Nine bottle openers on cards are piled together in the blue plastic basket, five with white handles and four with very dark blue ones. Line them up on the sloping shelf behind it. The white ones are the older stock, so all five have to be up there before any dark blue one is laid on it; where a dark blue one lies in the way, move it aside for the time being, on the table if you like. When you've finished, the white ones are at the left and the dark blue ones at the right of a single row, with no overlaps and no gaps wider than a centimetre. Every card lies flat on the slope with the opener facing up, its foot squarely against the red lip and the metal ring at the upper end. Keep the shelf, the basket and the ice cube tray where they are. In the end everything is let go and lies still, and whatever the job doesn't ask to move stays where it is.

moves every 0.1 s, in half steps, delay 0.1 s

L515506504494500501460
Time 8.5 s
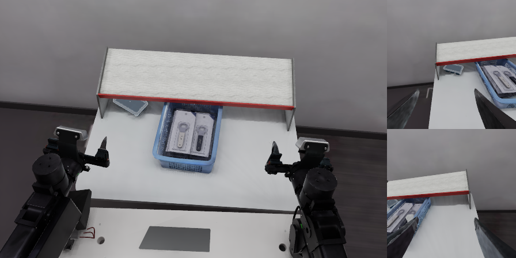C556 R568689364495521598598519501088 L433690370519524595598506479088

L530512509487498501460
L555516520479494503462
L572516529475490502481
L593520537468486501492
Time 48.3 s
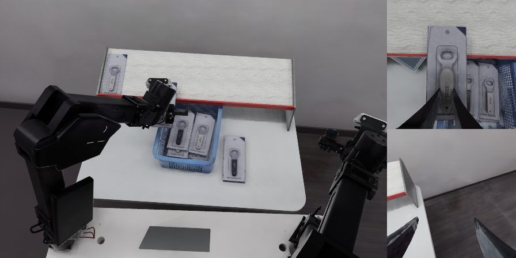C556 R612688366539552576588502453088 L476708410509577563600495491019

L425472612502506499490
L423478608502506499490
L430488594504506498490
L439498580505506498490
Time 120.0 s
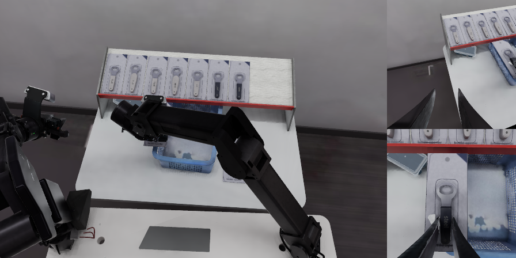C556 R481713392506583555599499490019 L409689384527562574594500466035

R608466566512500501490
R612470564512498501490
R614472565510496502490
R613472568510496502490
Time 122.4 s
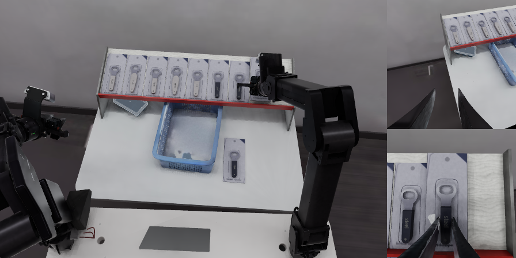C556 R560707430505574567600502491019 L409689384527562574594500466035

hold
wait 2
R501510497
R500520496
R501526493499500498490
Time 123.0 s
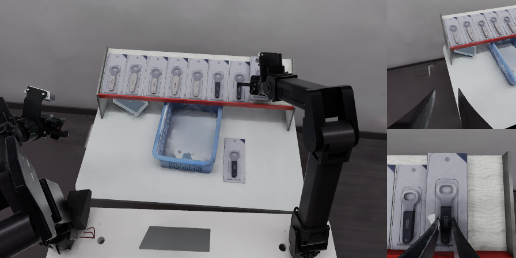C556 R560708430505573568600502491019 L409689384527562574594500466035

R501526493
R500520496
R500514496
R501512493
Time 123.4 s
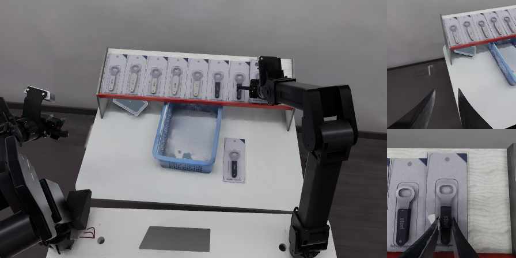C556 R560710430505573568600502491019 L409689384527562574594500466035

R501512488
R502508490
R502504495
R502504495
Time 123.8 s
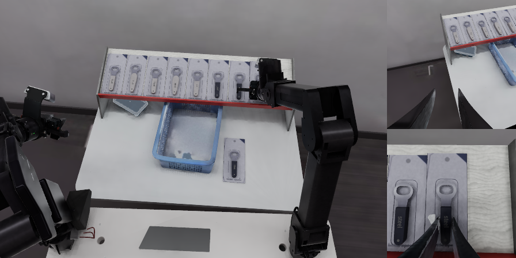C556 R560711429505573568600502491019 L409689384527562574594500466035

R502504495
R502504495
R502504495
R502504495
R502504495
R501504497
R501504497
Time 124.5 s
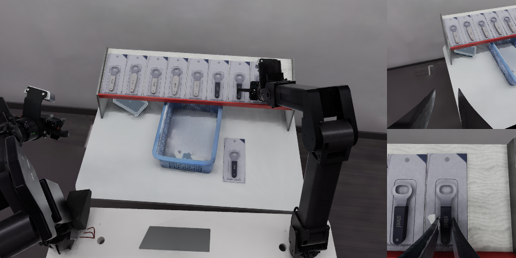C556 R560712429505573568600501491019 L409689384527562574594500466035

hold
R499502498497500499518
R499502498497500499518
R500502500499500498515
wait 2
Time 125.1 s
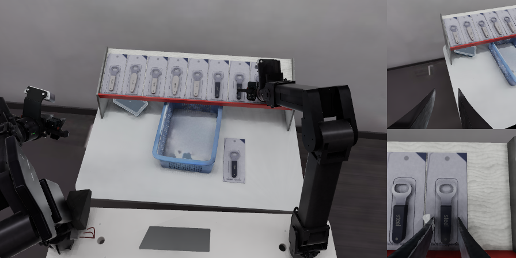C556 R561712428506573568600500491036 L409689384527562574594500466035

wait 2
R499486492
R498474481
R489470455496502502500
R480474435494502501500
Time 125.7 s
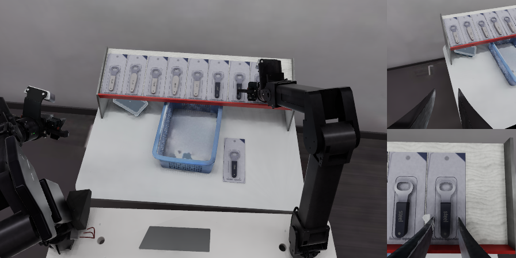C556 R560709425506574567600500491036 L409689384527562574594500466035

R464502404489502500500
R457524383486502502500
R449542374484502503500
R449548376485504505500
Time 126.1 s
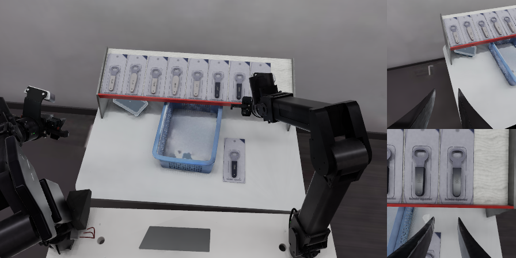C556 R552712404506579561600499492036 L409689384527562574594500466035

R447554377485504505500
R447556377485504505500
R452552386486504502500
R457550392486504504500
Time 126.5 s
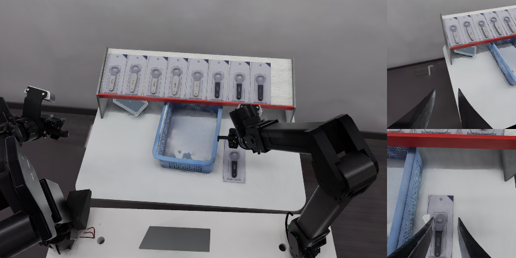C556 R541723381504585552600500493036 L409689384527562574594500466035

R470536422490506502500
R480524445495506502500
R494510476
R502506490
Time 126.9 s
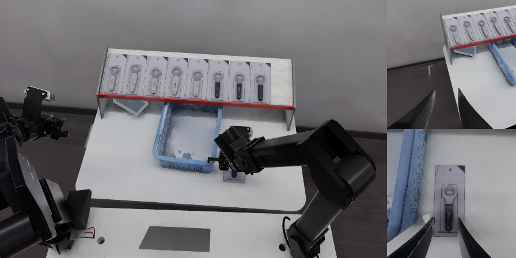C556 R536728369503588547600501491036 L409689384527562574594500466035

hold
hold
R504500498
R504500498
hold
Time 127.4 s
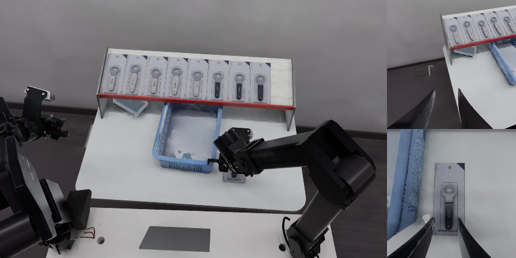C556 R536728369504588548600501490036 L409689384527562574594500466035

hold
hold
R503520501
R504540505
R503544507
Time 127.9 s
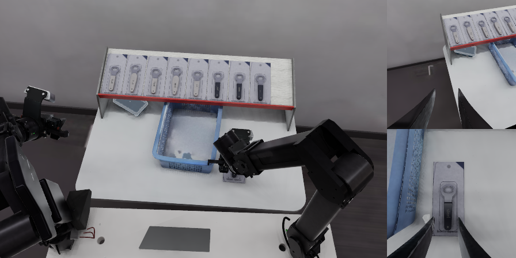C556 R537731369505588547599500490036 L409689384527562574594500466035

R500534509
R497522508501500502500
R498518505
R499510503
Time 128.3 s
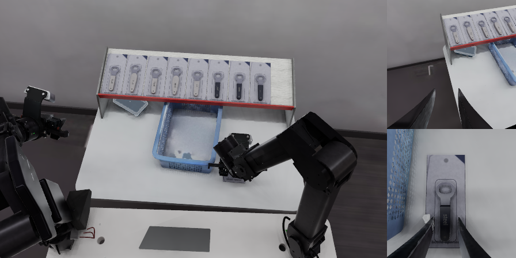C556 R537736370505588548599500489036 L409689384527562574594500466035

R499504503
R498502501
hold
hold
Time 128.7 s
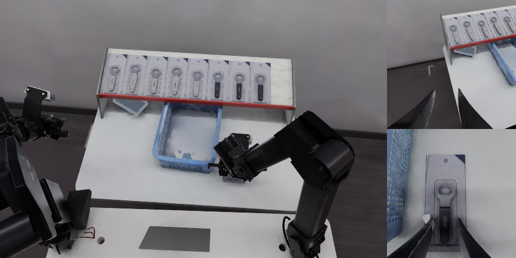C556 R537737370505588548599501489036 L409689384527562574594500466035

R497502499498498501464
R497502499498500501464
R500500500500500500478
R500500500500500500482
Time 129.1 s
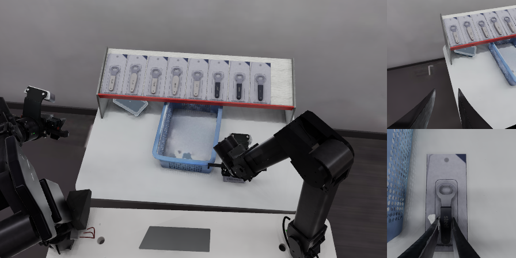C556 R537737370504588548599501489020 L409689384527562574594500466035

R500500500500500500482
R500500500500500500482
R507490506504500500490
R515478513508500499490
R528456529519500498490
R536438541527500497490
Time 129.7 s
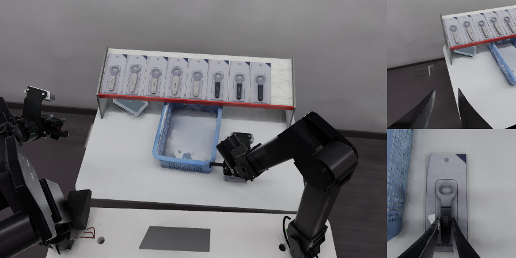C556 R539734372504586551599502489020 L409689384527562574594500466035

R551420556532500494490
R558408566537498495490
R558416573532498494490
R551430571524498494490
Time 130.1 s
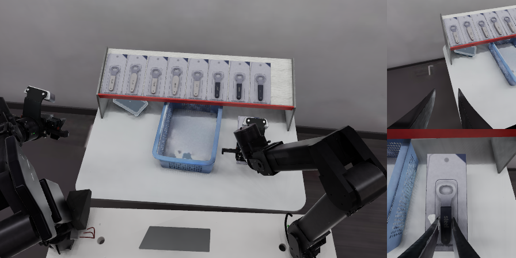C556 R550719383507574567599501489020 L409689384527562574594500466035

R547442582512496497490
R551446595506496499490
R556454602
R555462600496496500490
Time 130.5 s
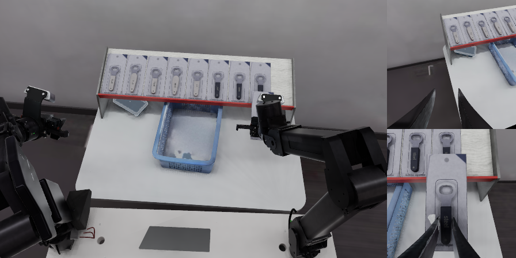C556 R561710400507571570599501489020 L409689384527562574594500466035

R554466603496496500490
R555468605496496500490
R553478595
R548486588
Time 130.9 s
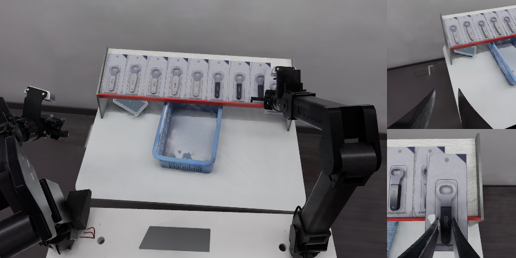C556 R572705420507573568599501489020 L409689384527562574594500466035

R533496564
R521502543
R508498523
R499494513
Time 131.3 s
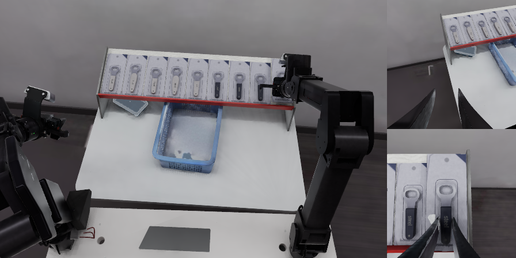C556 R578707428507574567599501489020 L409689384527562574594500466035

R497490508
R499490507
R499490507
R499490507
R498490505
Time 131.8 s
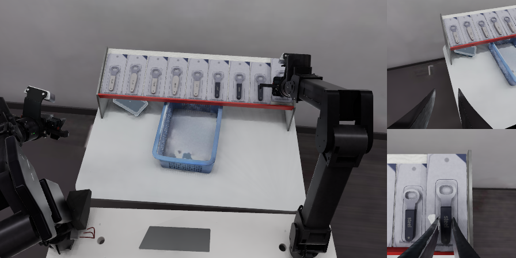C556 R577706428506574567599501490020 L409689384527562574594500466035

R500492504
R499494503
R499494503
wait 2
R504510498
R507524495
R508532492
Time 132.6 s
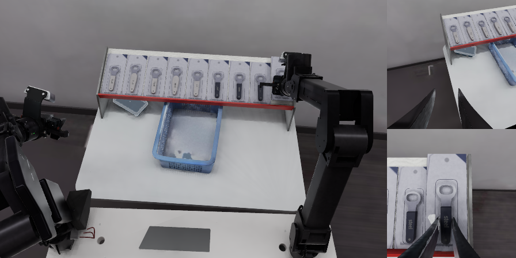C556 R578706429506573568600501490020 L409689384527562574594500466035

R506532493
R504524494
R503520497
R502516495
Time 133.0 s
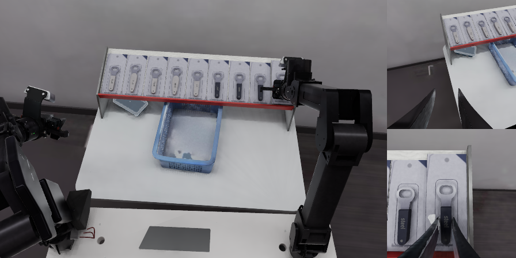C556 R578710428506573569600501490020 L409689384527562574594500466035

R500514489
R500512489
R501508493
hold
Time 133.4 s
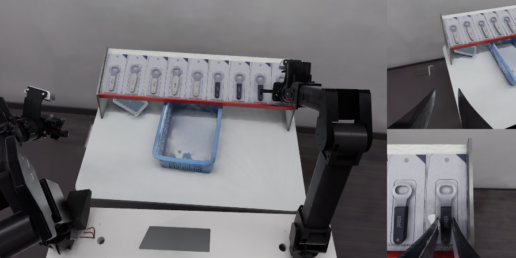C556 R578711427506573568600501490019 L409689384527562574594500466035

R501502497
R501504497
R501504497
R501502497
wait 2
R499502498500500500518
R499502498500500500518
R499500498500500500515
R500500500
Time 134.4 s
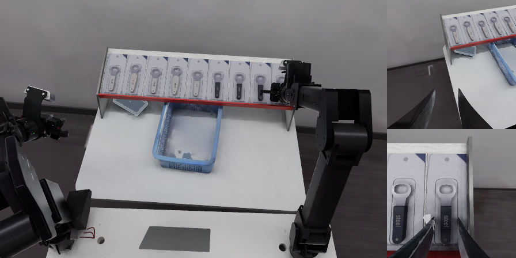C556 R579712427506573568600501490036 L409689384527562574594500466035

hold
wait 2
R498486490
R498472481
R489458461500494500500
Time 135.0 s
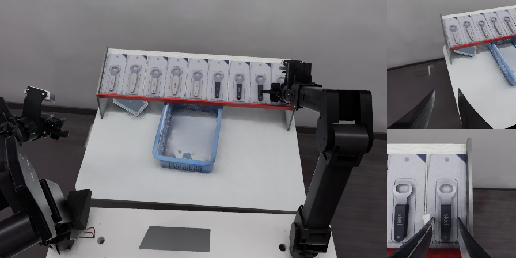C556 R579709426506572569600501490036 L409689384527562574594500466035

R479454444500488500500
R468442418499482498500
R461430403502478499500
R461428401502478499500
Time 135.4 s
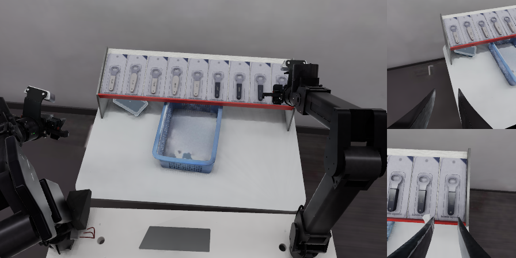C556 R574696412500571571600501499036 L409689384527562574594500466035

R465434406500480500500
R472456427497484499500
R478474446496488500500
R487496471494494501500
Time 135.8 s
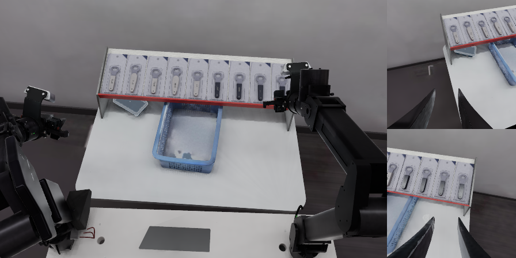C556 R569684398493569573600500509036 L409689384527562574594500466035

R494504487496496500500
R498508496
R497506497
R497506499
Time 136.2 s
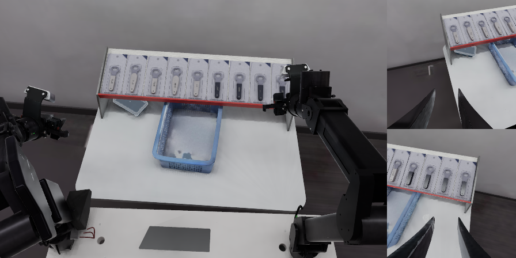C556 R568684397492569572599500511036 L409689384527562574594500466035

R499504498
R499504498
R499504498
hold
hold
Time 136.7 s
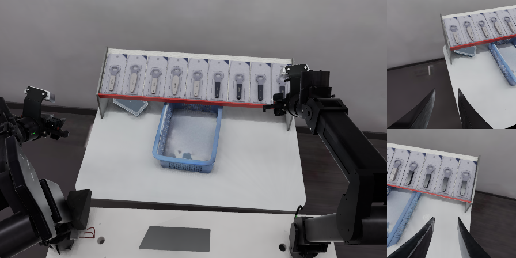C556 R568684397492570571599500511036 L409689384527562574594500466035

hold
hold
hold
hold
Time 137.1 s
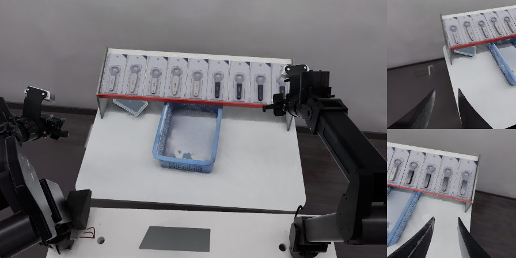C556 R568685397492570571599500511036 L409689384527562574594500466035

hold
hold
hold
hold
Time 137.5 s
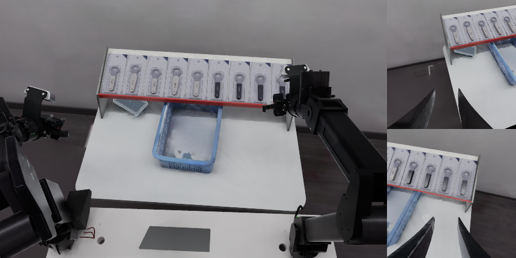C556 R568685397492570571599500511036 L409689384527562574594500466035

hold
hold
hold
hold
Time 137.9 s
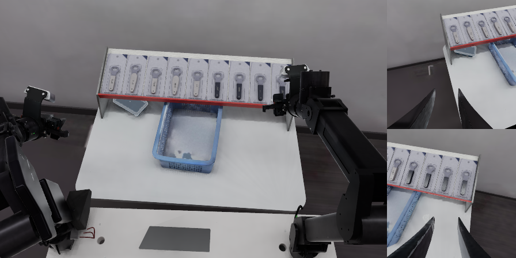C556 R568685397492570571599500511036 L409689384527562574594500466035

done
